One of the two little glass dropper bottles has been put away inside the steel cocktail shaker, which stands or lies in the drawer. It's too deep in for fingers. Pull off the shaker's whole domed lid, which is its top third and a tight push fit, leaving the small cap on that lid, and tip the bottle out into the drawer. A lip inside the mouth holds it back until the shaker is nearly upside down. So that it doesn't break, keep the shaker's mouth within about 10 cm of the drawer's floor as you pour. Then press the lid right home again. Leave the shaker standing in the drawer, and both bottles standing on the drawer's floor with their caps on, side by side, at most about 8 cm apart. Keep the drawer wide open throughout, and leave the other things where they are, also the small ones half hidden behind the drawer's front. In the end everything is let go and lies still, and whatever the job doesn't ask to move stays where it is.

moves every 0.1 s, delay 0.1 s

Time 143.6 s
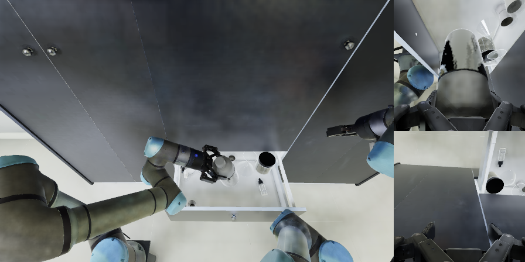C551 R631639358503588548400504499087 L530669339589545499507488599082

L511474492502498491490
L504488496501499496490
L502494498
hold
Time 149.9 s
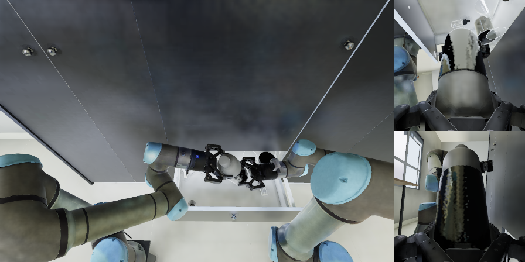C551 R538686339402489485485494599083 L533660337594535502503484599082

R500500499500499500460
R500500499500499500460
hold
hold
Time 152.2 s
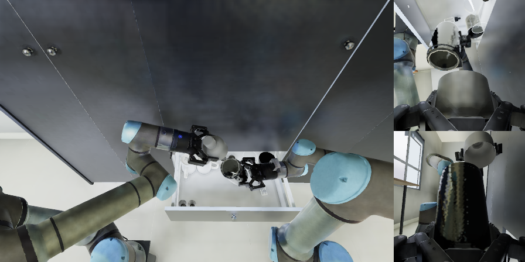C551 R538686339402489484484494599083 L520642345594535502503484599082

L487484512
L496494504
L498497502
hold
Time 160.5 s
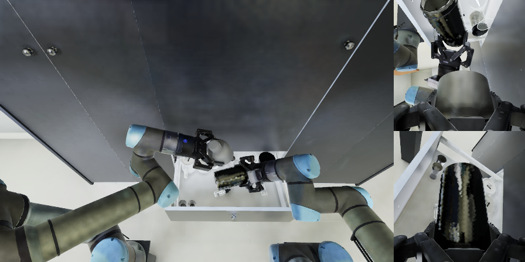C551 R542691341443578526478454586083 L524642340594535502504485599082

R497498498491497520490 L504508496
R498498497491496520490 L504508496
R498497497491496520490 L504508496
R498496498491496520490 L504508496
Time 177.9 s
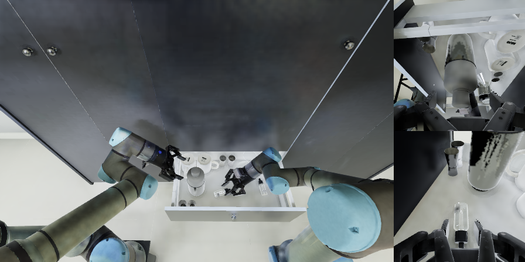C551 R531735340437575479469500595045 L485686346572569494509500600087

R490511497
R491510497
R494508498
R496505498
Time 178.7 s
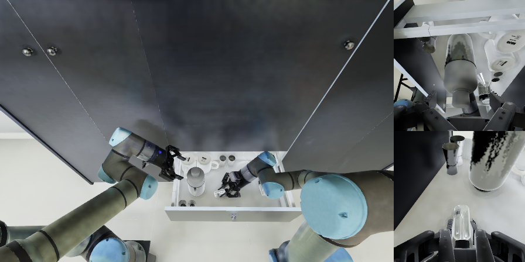C551 R527740339437575480469500595029 L485686346572569494509500600087

R500500500500500500471
R500500500500500500471
R500500501500500500471
hold
hold
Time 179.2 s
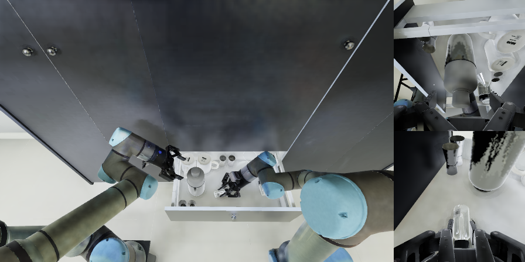C551 R527740339437575480469500595028 L485686346572569494509500600087

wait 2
R497487501500501502490
R495473503501502504490
R493468506502503506490
R493473507502503506490
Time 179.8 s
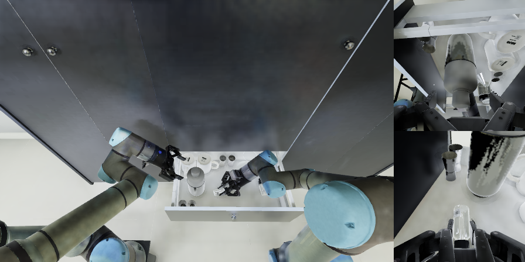C551 R526735339434573481471499596028 L485686346572569494509500600087

R496486504501502504490
R498494502
hold
hold
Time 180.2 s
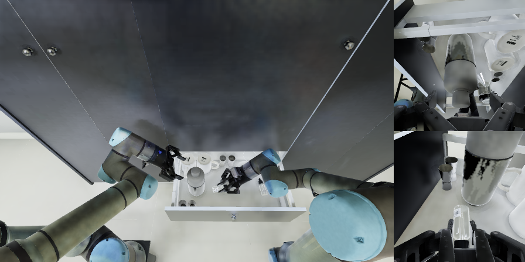C551 R524730340431570483473496596028 L485686346572569494509500600087

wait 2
R500499500508493502490
R500499500516485503490
R500500499529471506490
R500500500536464507490
R500500500541459509490
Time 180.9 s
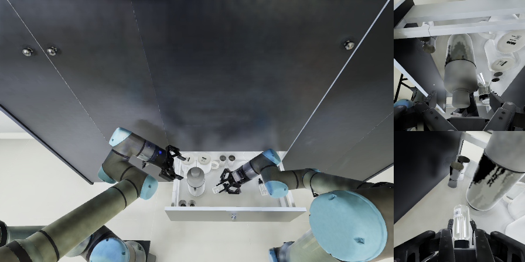C551 R524729340431570484452472583028 L485686346572569494509500600087

R500500500541459508490
R501500499541459508490
R501501500541459508490
R500500500541459509490
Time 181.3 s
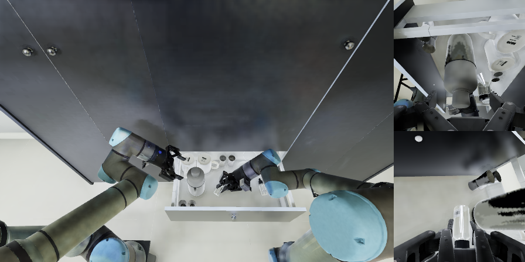C551 R524729341431570484429437533028 L485686346572569494509500600087

R500500500542458509490
R500500500542459508490
R501500500542459508490
R501500500541459508490
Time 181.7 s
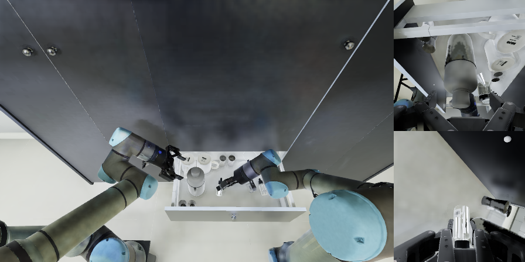C551 R524729341430570484444433451028 L485686346572569494509500600087

R500500500541459508490
R500500500541459508490
R500500500541459508490
R500500499533466507490
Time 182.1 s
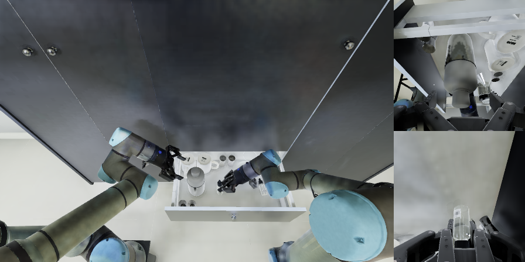C551 R524729341431570484491469405028 L485686346572569494509500600087

R500500499526474505490
R500505500514489506490
R500511501507498507490
R500512500501503505490
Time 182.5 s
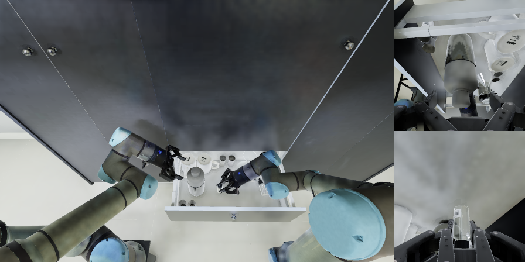C551 R524730340429569485520499402028 L485686346572569494509500600087

R500509500
R501505500
R501503499
R501501499500500500514
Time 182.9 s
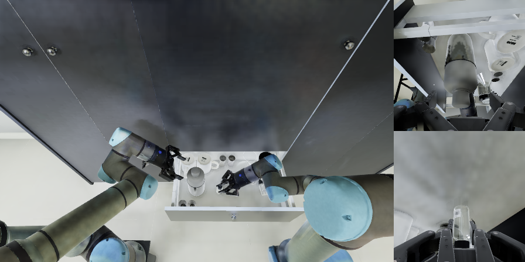C551 R524733341427567487518500402028 L485686346572569494509500600087

R500501499500500500510
R500500500500500500510
R500500500500500500507
hold
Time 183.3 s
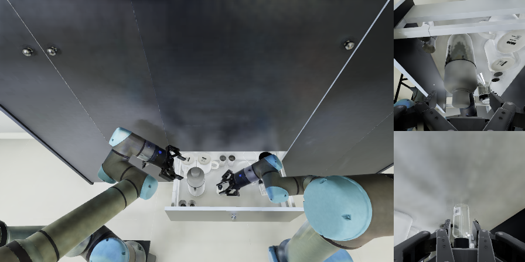C551 R524733341427567487518500402039 L485686346572569494509500600087

hold
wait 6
R511493502
R522485503
R533476504499501499500
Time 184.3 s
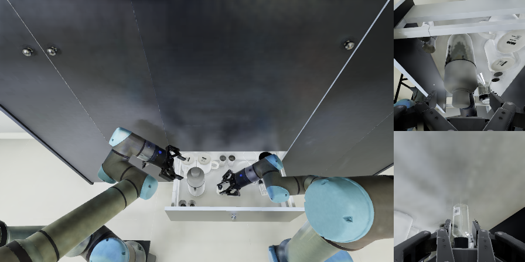C551 R526732341426566486518500402038 L485686346572569494509500600087

R536473503497502498500
R538471497493506493500
R537471491489510489500
R533473489488513487505
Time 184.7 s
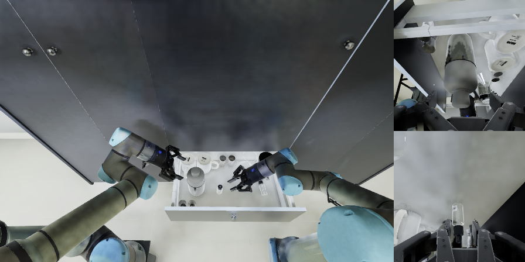C551 R539722341430570486513494401038 L485686346572569494509500600087

R530477491489513489505
R523484494491511490506
R518490496493510491500
R515494498494510492500
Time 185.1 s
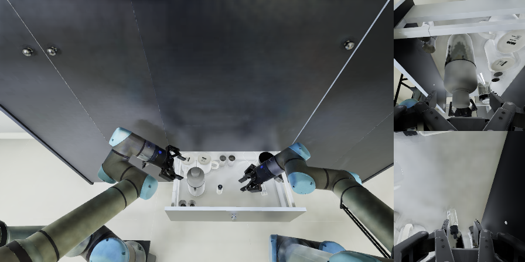C551 R550715338438578487496480402044 L485686346572569494509500600087

R510496498496507495500
R511498499495509494500
R512499501495511492500
R511499501496510493500
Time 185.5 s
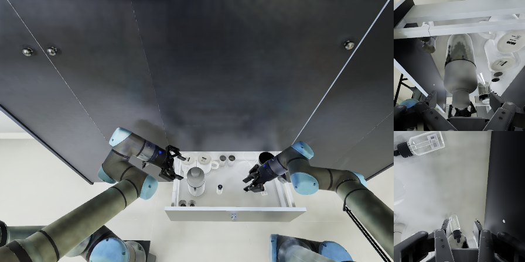C551 R554713338444582489483475405044 L485686346572569494509500600087

R510501502496510492500
R512504503495513491500
R514506505494517488500
R514507505495517489500
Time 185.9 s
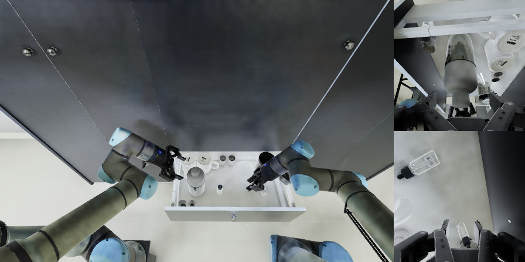C551 R559714339452588492465473410044 L485686346572569494509500600087

R513508505495517489500
R514508504495517489500
R513508504494517488500
R513508504494516488500
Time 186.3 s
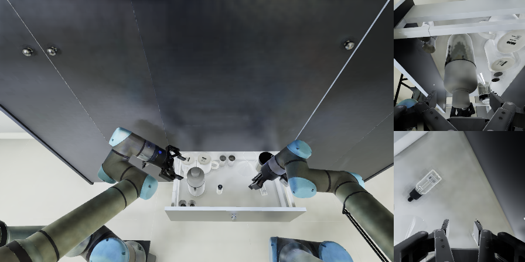C551 R564717341464593496443475422044 L485686346572569494509500600087

R513508506495517488500
R514507506495517489500
R513507505495517489500
R513507505495516489500
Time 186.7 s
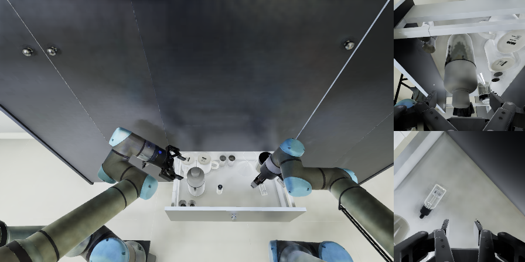C551 R569720343478597496424480438044 L485686346572569494509500600087

R508505503497510492500
R508504503497509493500
R508504503497510493500
R509505503496512493500
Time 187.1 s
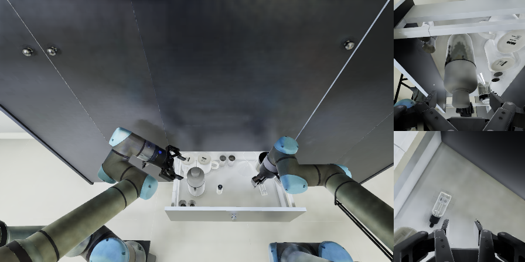C551 R572721344488599494414487451044 L485686346572569494509500600087

R507505503497510493500
R507504503497509494500
R507504502497509494500
R506503502497508495500
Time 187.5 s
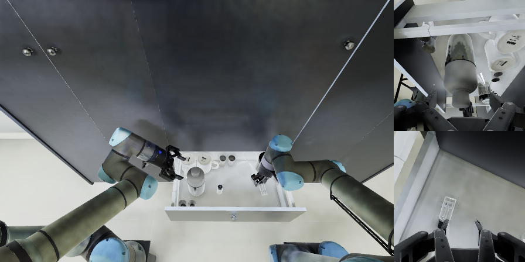C551 R575723345496600492407493463044 L485686346572569494509500600087

R505503501498507495500
R505503502498506495500
R505503502498506496500
R504503502498505496500
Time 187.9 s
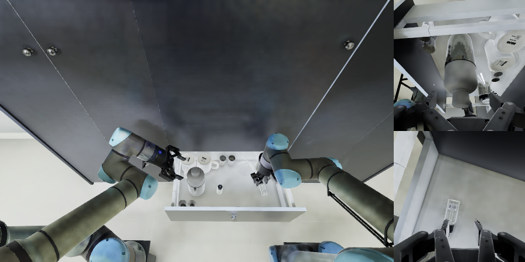C551 R577724346501599489404498472044 L485686346572569494509500600087

R504502501498505497500
R503502501499504497500
R503501501499504498500
R502502501499503497500
